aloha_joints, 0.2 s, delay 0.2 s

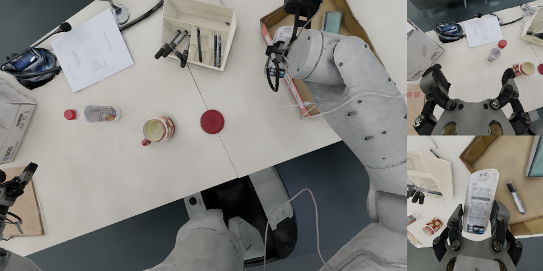R joints -58 -26 70 -95 -13 46 71, 458 -426 144, 35 5 -94, -51 -82 -24, 65. L joints 81 -49 -110 -125 36 -3 -74, 459 348 319, 78 -20 -59, -26 -96 -2, 120. Camera 349 -298 771, -3 24 -97, -39 -90 -21
[1.418, -0.860, -1.925, -2.179, 0.627, -0.054, -1.291, 1.00, -1.013, -0.461, 1.223, -1.651, -0.222, 0.803, 1.238, 0.54]

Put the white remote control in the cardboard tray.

[1.418, -0.860, -1.925, -2.179, 0.627, -0.054, -1.291, 1.00, -0.842, -0.596, 1.086, -1.347, -0.421, 0.858, 1.119, 0.20]
